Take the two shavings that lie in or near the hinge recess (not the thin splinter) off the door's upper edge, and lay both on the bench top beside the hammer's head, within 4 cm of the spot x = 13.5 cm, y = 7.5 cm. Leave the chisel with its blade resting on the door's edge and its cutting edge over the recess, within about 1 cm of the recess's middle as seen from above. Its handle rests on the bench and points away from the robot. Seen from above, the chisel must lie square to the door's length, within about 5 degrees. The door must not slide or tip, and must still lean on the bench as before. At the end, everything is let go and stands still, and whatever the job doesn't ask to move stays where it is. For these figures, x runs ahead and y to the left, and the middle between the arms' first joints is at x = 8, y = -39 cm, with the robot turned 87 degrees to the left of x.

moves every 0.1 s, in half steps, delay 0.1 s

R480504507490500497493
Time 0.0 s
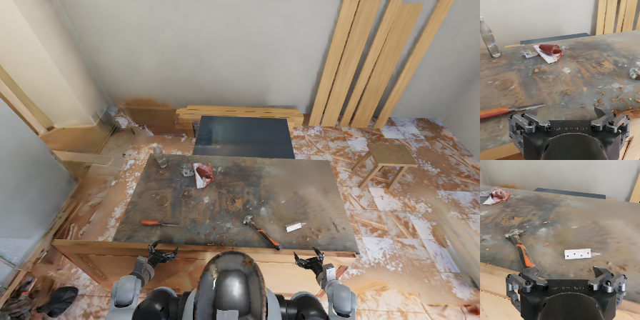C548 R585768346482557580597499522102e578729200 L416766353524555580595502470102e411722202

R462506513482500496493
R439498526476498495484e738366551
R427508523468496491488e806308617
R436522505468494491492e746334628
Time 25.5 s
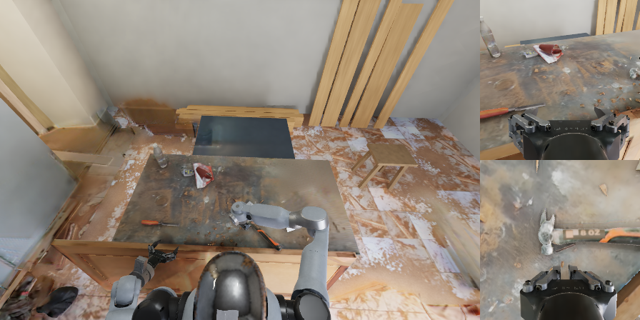C548 R514801386513598513570500428014e586698347 L416766353524555580595502470102e411722202

R570418483506472495500e580440470
R582430479508466494500
R587438469508464494500
R586436471508464494500
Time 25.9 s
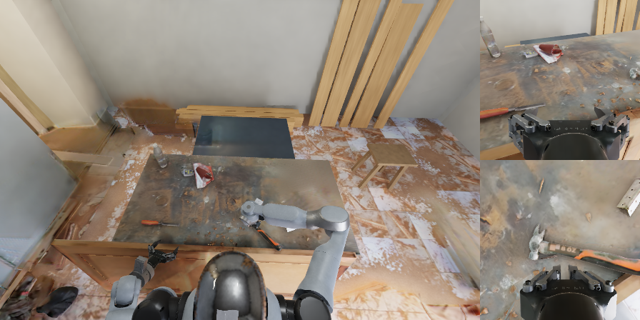C548 R530784382513597521585500448014e603685339 L416766353524555580595502470102e411722202

R574444475509468496500
R563452480508474497500e564448439
R535474486503486498500e532464466
R512488499
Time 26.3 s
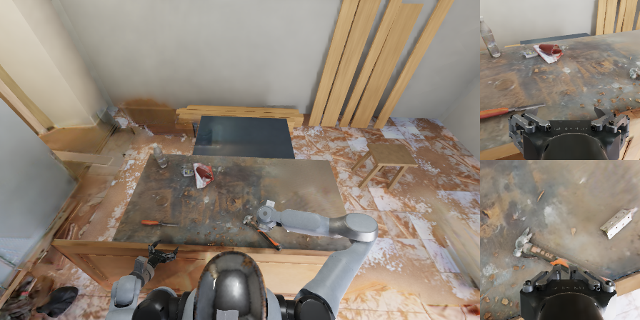C548 R542775378511596527593500464014e615677330 L416766353524555580595502470102e410722203

hold
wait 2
L490508510492510503500
L478514521485520506500
L463516530482526509492
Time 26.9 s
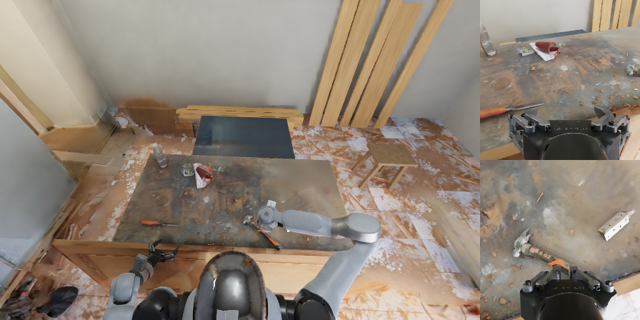C548 R542774378511596527593499464014e616676329 L415767354529560575593502463102e400720208

L460522530480528510492e359444586
L457524532481526512490e364424592
L454528529480528513494
L457524530480528513492
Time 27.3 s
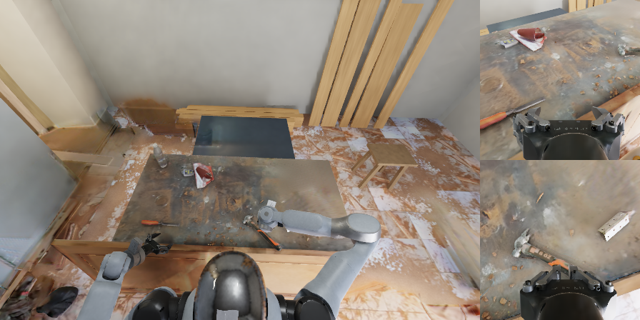C548 R542774378511596528593499464014e616676329 L409771360538572558582502443091e375710227

L454522532482526516495
L455522534483528518493e430420610
L457524532482528516495e441416615
L456526531483526518492
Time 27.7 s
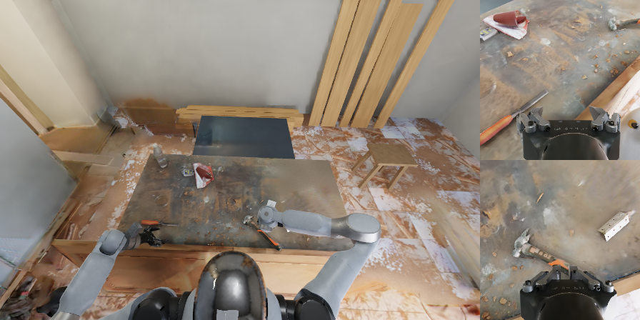C548 R542774378511596528593499465014e616676329 L402775367540583539567502426083e361696249

L454524532484526519494
L456524531484528519492
L456524531486528521495
L456524531487526522492
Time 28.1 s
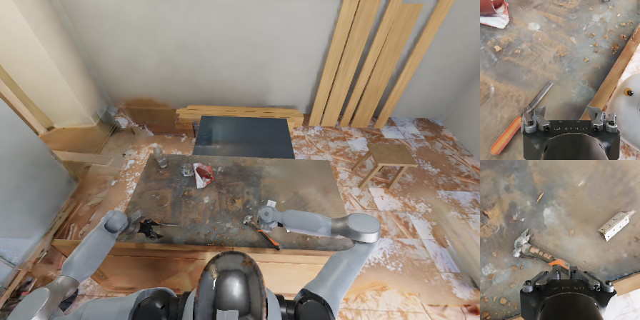C548 R542774378511596528593499465014e616676329 L395779372536590524552502415075e356685269

L457524530488528521495
L456522531488528521492
L456524531490526523495
L457522532492526523492
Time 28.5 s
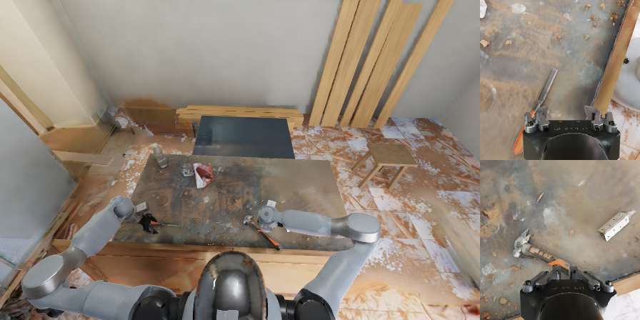C548 R542774378511596528593499465014e616676329 L386784380523597509530501405066e358676291

L457524530492528523495
L457524532492528523492
L455524534495528524494
L455526534497524522492
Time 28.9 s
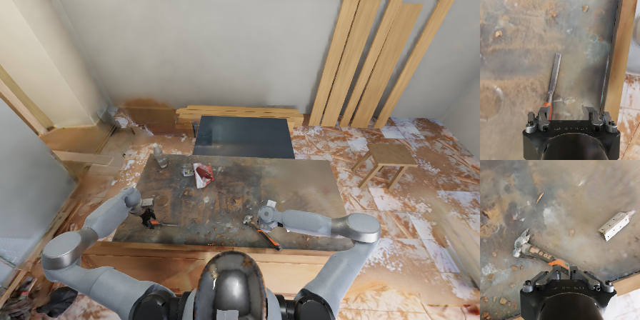C548 R542774378511596528593499465014e616676329 L379788385509600502512501401058e362672305

L460526530499520518495
L465520526498516514500
L476512515499510508500
L482512513
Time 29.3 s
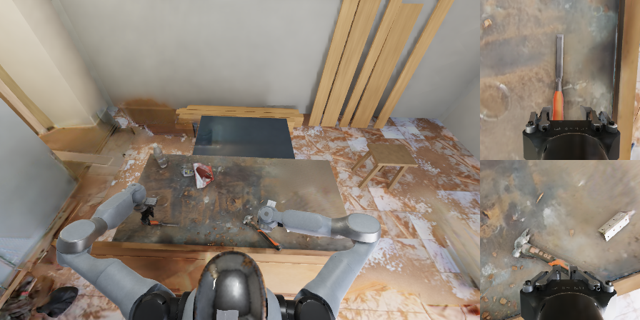C548 R542774378511596528593499465014e616676329 L373793391498600500498500400053e367671314

L484514512
L484514512
L488510511
L492508509
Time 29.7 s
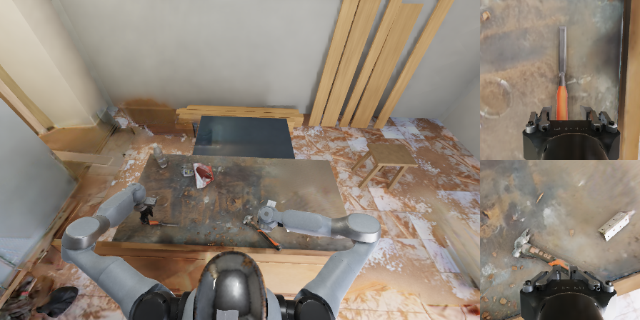C548 R542774378511596528593499465014e616676329 L369795393497600500496500400053e368672317

L493506510501502502500
L493506510
L492508509
L492506506
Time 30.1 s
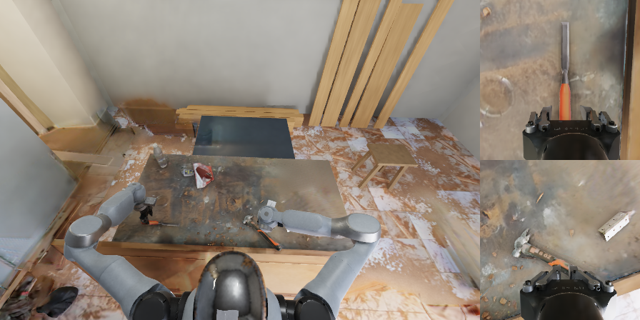C548 R542774378511596528593499465014e616676329 L368797395496600500495500400053e369672319

L496502505
L501500504
hold
hold
